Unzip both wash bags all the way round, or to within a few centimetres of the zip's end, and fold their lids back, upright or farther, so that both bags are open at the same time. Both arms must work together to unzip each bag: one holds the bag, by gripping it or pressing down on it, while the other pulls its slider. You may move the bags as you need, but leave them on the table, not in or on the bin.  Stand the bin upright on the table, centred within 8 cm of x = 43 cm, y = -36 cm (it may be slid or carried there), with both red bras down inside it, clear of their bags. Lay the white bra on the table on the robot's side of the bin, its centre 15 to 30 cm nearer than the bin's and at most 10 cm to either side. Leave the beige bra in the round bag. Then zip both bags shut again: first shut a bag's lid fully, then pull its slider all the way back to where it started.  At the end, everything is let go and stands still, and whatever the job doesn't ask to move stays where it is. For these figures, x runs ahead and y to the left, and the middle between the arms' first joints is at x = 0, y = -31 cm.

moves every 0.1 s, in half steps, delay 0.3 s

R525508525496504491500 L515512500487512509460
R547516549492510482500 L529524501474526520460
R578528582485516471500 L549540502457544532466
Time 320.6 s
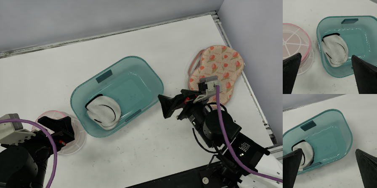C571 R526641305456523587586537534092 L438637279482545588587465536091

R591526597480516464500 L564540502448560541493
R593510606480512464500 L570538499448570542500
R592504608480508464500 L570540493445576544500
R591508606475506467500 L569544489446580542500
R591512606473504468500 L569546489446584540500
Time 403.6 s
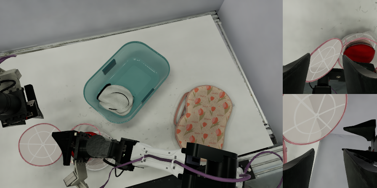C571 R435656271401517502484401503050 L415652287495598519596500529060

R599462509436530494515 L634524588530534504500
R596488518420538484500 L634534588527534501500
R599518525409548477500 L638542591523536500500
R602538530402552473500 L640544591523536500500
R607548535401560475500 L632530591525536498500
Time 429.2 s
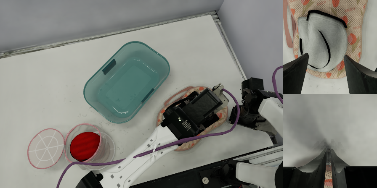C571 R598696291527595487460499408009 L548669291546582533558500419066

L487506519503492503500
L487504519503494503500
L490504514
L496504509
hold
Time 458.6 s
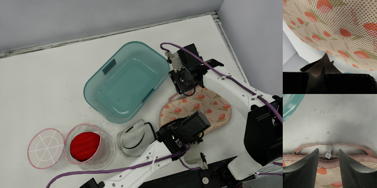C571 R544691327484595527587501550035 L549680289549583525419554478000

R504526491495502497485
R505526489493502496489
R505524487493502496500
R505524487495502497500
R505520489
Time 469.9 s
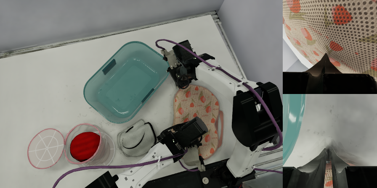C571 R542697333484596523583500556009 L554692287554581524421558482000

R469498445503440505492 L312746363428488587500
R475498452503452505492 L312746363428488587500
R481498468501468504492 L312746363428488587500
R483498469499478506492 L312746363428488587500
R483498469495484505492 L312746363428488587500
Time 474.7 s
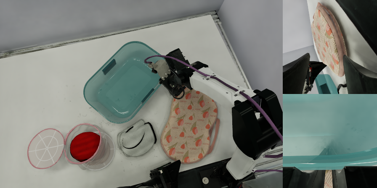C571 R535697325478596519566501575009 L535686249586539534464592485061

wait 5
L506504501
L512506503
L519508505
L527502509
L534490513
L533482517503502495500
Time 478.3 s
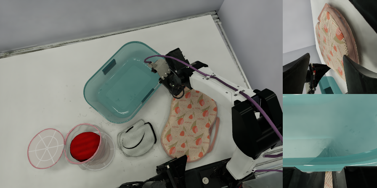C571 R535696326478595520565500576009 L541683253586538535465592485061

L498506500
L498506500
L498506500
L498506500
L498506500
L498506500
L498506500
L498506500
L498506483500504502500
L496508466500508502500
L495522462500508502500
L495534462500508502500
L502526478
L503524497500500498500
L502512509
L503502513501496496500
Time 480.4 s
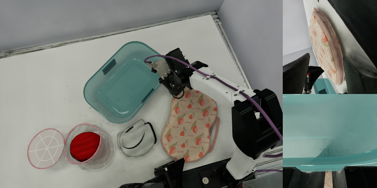C571 R535696326478596519565500576009 L539689251585541533462591485061

L512490503
L512490503
L512490503
L510492502
L506496501
L504498501
hold
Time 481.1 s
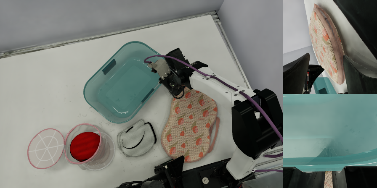C571 R535696325478596519565500576009 L539689252585540534463592484061

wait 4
L500496502
L499492504
L498488508500498500500
L495486511
L495484513
L494482515500496500500
L495482511
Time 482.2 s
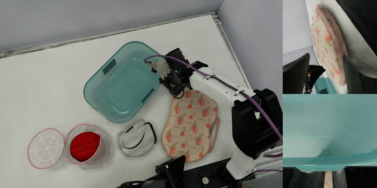C571 R535696325478596519565500576009 L540688253585539535464592485061

L498480508
L497480505
L497480505
L497480505
L497480505
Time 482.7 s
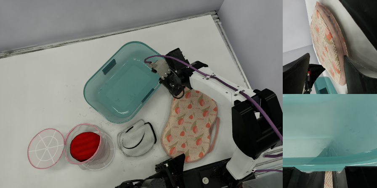C571 R535696325478596519565500576009 L540688254585540536464592484061

L497480505
L499484504
L500492502
hold
hold
hold
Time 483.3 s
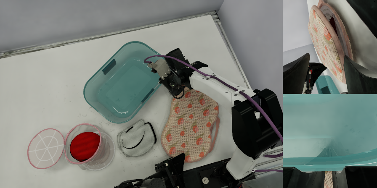C571 R535696325478596519565500576009 L539686255585539536464592484062

L502498509
L502498515500498500500
L505496522500496500500
L507496522
L509496523500496500500
L510500525
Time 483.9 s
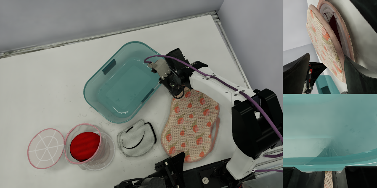C571 R535696325478596519565500576009 L539686256584539537464592484062

L510502525500496502500
L510504525
L507506520
L504506516
L503506513
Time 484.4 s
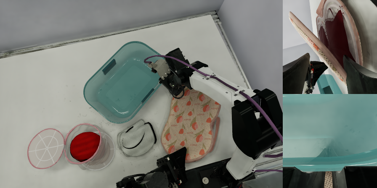C571 R535696326478596519565500576009 L541684260584539538465592482062

L501506511
L501506511504496501500
L501506511504496501500
L501506511
L501506511
L500504508
R501500496 L499502506
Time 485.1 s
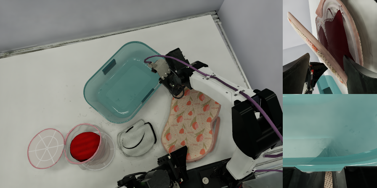C571 R535696326478596520565500576009 L542684261584540538465592482062

R501500494 L499500504
R500500494
R500500494
R500500494
R501500496498502501523
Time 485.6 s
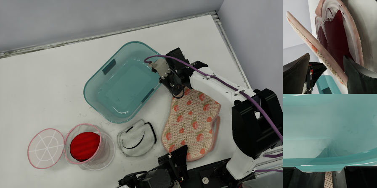C571 R535696326478595520565499576009 L542684262583540539465592482062

R500500500500502502523
R500500502500500500520
R500498508 L502504492
R502498509 L502504490
R501498511 L502504490
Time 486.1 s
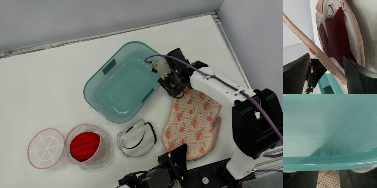C571 R535697325478596519566501575030 L542684263583539541465592483062

R501498511504498499500 L502504492
R499498510504498499500 L502504492
R500456508504496499500 L502504492
R500414508504496499500 L500504492
R510372511502510499540 L500504494
R520344511502524499540 L500504494
R543338509499554498529 L495492495485496494500
R569348503491578494500 L492478498470490486500
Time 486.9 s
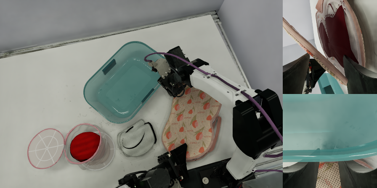C571 R535693325479596517566502575036 L542684263583539541465592483062

R587366497482594489500 L485462502454480478495
R595378491477602486500 L480442507441474471495
R593388484475604485500 L477436519434466467493
R500500500500500500500 L500500500500500500500
R500500500500500500500 L500500500500500500500
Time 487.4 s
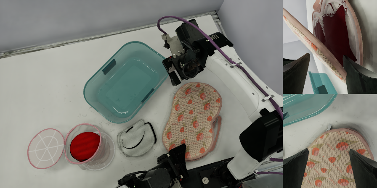C571 R539668328482596519585506553071 L541684262582540540468591474061

R490518499502486499500 L500520492506506508500
R494482517510496501500 L493508494
R500480523512498501500 L493500496
R504488517511498499500 L493500496
R506490518511498499500 L493500496
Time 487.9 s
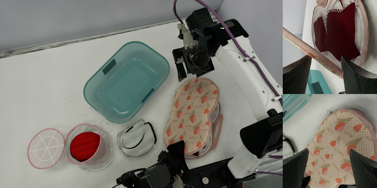C571 R545658327487598516596508528071 L540679265582539541477589461055

R506490518511498499500 L493500496
R534464521505524497500 L493500494500500500482
R562438524500550494500 L493500494500500500482
R591418517497580495500 L497486505485492492505
R608426497489598493500 L499470518471484482517
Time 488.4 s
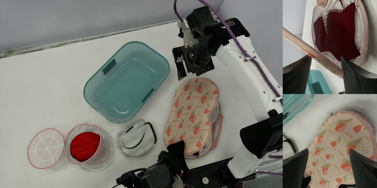C571 R545657328486598517596508528071 L540680264582539541477589461052

R591460457483608496500 L501454529453472476513
R568480437482612497500 L501448537441462473500
R540498417484614500500 L494446542433452473500
R527500402487616501500 L486452538428448474500
R519502393494620500500 L473466532427444477500
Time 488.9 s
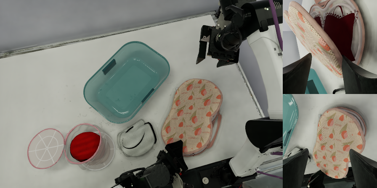C571 R560642332495597524598510480071 L539678265581541541483584449054

R515508394498622500500 L465478530426440481500
R514518396502622500500 L455484530426436481500
R509524399504622501500 L451484531428434482500
R509522432504590499500 L443480531429432480500
R510516468503560497500 L439478528431430478500
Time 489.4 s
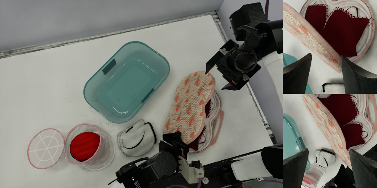C571 R563641314506598517563509423071 L537669271576546546512559420054

R508550485494534492500 L432480522435432471488
R505590481481520485500 L428482517440432466488
R501618471481510485500 L429490513446434461487
R498620475488506489500 L434500510450438461495
R498610483498504491500 L443516504456448468500
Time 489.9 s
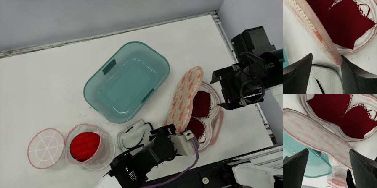C571 R563643304510598515524512404071 L527666276564557551548523415047

R499592489506502493500 L454524501463458474500
R500570494510502494500 L476520498473472483500
R501558496508502494500 L486512497482482489500
R504540499506502493500 L496504499489490493500
R507528498504500493500 L496504501493494496500
